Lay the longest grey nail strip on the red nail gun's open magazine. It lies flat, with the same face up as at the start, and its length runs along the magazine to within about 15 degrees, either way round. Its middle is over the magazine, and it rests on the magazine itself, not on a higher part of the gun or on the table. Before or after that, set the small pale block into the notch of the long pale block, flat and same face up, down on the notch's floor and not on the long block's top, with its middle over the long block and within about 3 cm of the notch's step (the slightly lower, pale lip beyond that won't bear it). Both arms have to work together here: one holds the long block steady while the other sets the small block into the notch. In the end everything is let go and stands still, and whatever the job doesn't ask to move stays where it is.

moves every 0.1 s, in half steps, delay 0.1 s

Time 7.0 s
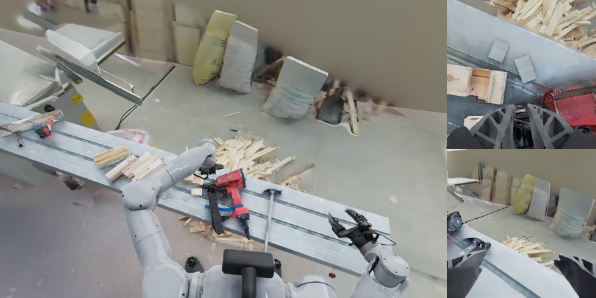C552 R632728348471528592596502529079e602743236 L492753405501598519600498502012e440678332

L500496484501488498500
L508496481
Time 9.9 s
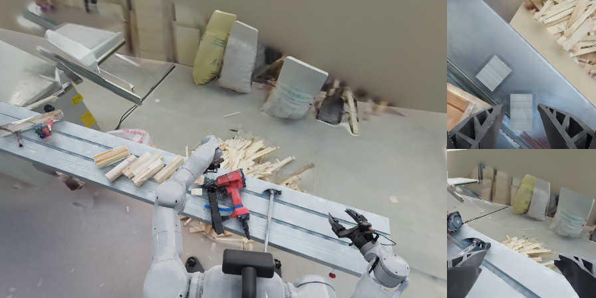C552 R632728348471528592596502529079e602743236 L492771417494599513591499542036e462693339

L503518500e504522498
L505516497
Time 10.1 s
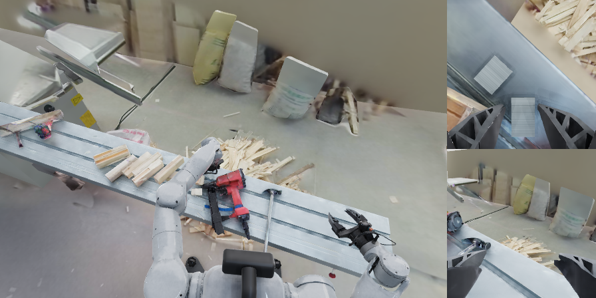C552 R632728348471528592596502529079e602743236 L492773417494599513591500542036e463695339

L504508498
L503504500
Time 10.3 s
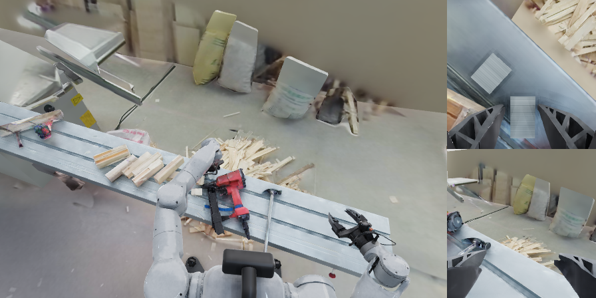C552 R632728348471528592596502529079e602743236 L492774417494599513591500542036e463695339

L504504498500500500476
L504504498500500500476
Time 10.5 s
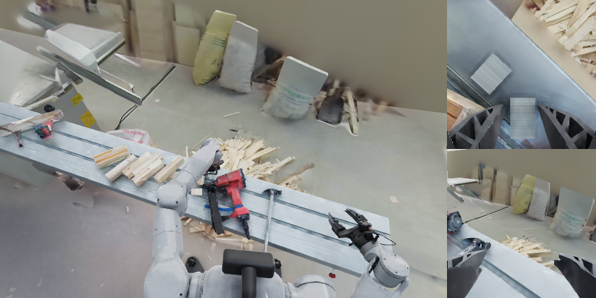C552 R632728348471528592596502529079e602743236 L492774417494599513590499543026e463695339

L503504497500502500485
L503504497500502500486
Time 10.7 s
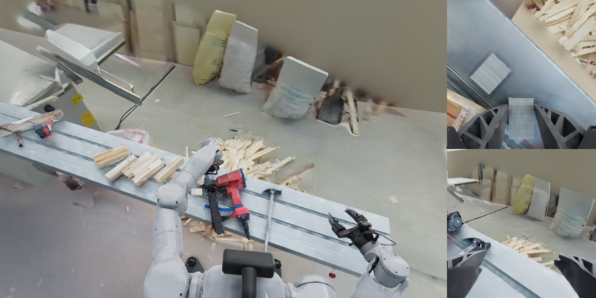C552 R632728348471528592596502529079e602743236 L492774417494599514591499542026e463695339

L501504498500500500486
hold
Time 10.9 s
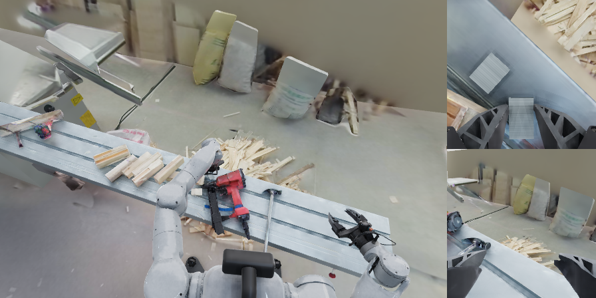C552 R632728348471528592596502529079e602743236 L492774417494599514591499542026e463695339

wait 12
L500490500
L500478500
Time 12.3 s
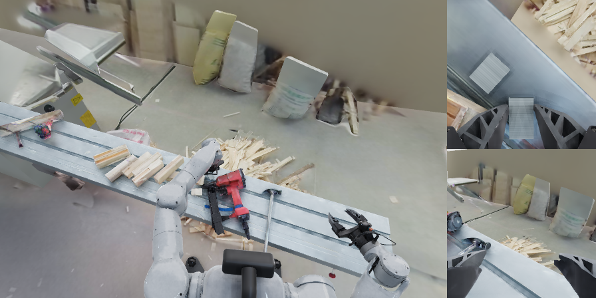C552 R632728348471528592596502529079e602743236 L492774417494599513591500542026e462695339

L496452499501502498490
L489428501503506497490
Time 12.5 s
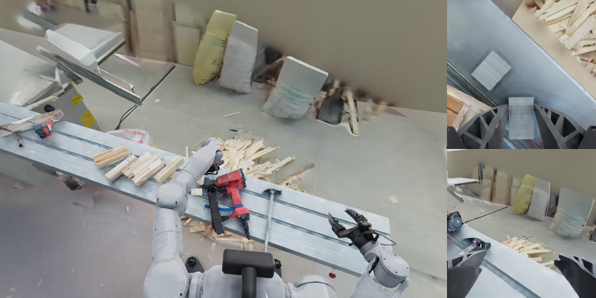C552 R632728348471528592596502529079e602743236 L492770416494599513591500541026e460694338

L486416489504508498490
L492412475505510497490
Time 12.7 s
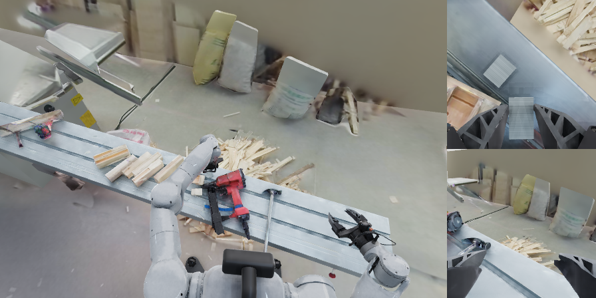C552 R632728348471528592596502529079e602743236 L490763415495599513592499539026e455691338

L502430453505512497490
L507450437507512498490
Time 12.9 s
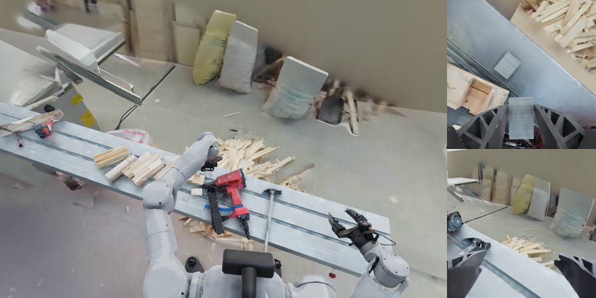C552 R632728348471528592596502529079e602743236 L490756411497599515593497536026e448689336

L516476416505514497490
L520490405505514497490
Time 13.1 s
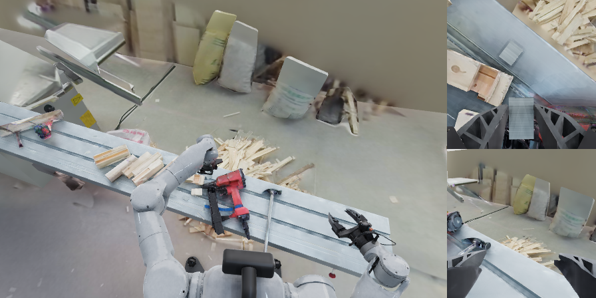C552 R632728348471528592596502529079e602743236 L491753402499599517595496532026e440688332

L521500401505514497490
L519504403504514498490
